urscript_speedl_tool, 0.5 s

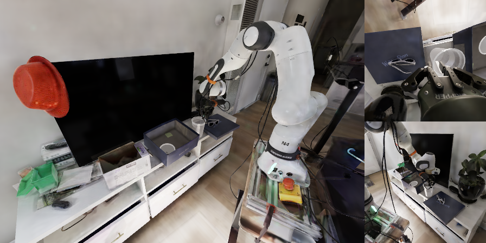R 200 584 1003, -8 100 -4, -86 -9 -50, 32. Camera 742, 1 53 85, 100 -3 0

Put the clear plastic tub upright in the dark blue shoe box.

speedl(in_tool([0.000, -0.002, 0.019, 0.00, 0.00, 0.00]), a=5)
rq_move(162)
